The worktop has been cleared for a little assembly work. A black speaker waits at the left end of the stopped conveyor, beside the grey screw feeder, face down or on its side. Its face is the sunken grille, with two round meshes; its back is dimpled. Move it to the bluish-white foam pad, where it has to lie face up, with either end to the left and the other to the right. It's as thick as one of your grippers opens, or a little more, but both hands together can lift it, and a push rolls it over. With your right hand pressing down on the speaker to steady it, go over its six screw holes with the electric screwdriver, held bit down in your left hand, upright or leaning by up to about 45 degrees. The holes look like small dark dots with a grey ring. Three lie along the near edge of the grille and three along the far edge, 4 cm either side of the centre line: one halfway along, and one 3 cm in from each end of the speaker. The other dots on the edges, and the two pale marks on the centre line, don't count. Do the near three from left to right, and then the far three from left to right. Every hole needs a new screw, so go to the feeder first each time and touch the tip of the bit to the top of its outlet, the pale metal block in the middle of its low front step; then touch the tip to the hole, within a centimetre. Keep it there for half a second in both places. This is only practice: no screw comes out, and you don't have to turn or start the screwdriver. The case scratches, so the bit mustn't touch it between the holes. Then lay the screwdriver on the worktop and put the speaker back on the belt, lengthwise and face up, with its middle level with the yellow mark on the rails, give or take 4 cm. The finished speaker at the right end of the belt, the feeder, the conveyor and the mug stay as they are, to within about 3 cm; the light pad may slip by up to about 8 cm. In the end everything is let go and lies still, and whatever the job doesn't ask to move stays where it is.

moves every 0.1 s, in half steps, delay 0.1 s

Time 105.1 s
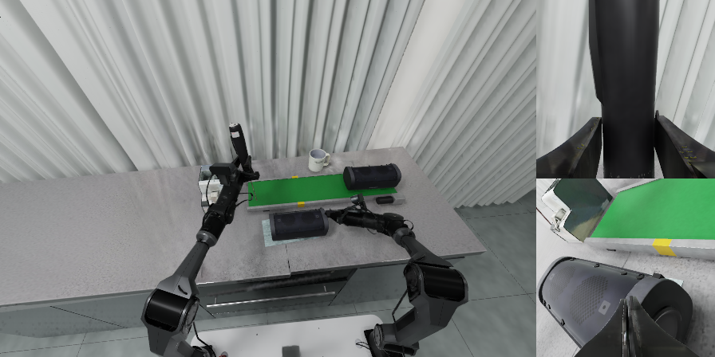C548 R550681366418536544557561555000 L470627391522489597595482476035

R495536484491496494500 L406480491529472527490
R495536484491496494500 L406480491529472527490
R495536484492494491500 L406482491529474527490
R495536484492494491500 L413488494526476526490
R495536484491496494500 L426492495522478524490
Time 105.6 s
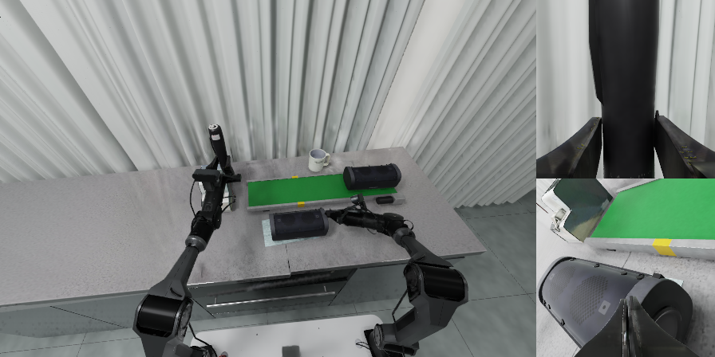C548 R550681366418536544557561555000 L453624390510475596599499490035

R495536484491496494500 L442498499517482520490
R495536484492494491500 L454508503511488514490
R495536484492494491500 L465516508506490510490
R495536484491496494500 L471526511503492508490
R495536484491496494500 L476530515500494507490
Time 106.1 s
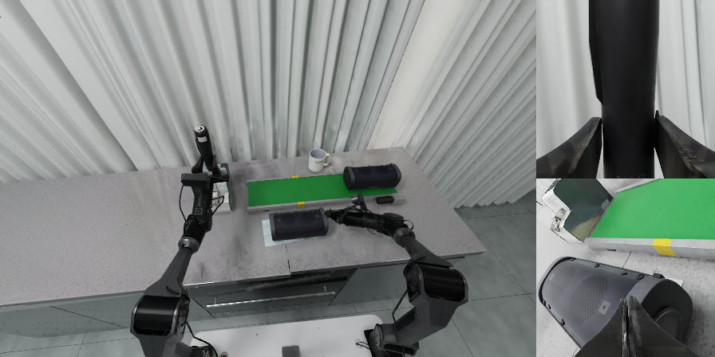C548 R550681366418536544557561555000 L443621388503465594600508500035

R495536484492494491500 L477534517497494507490
R495536484492494491500 L480532517496496505490
R495536484493496493500 L486534516496496505490
R495536484491496494500 L489536516496496505490
R495536484492494491500 L489538516496496505490
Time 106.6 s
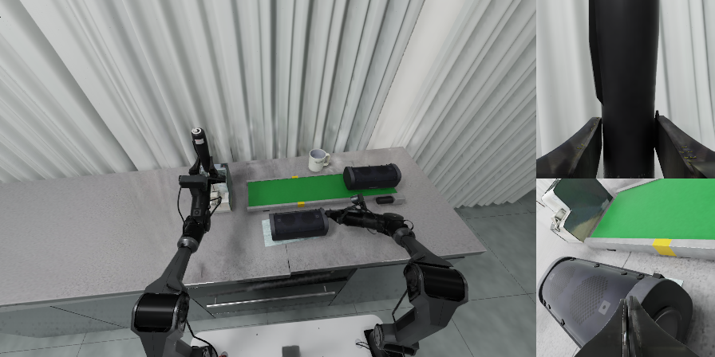C548 R550681366418536544557561555000 L440623388501464593600509502035

R495536484492494491500 L491532515496498505490
R495536484491496494500 L490528514
R495536484491496494500 L491522513
R495536484492494491500 L493520512
R495536484492494491500 L496520512
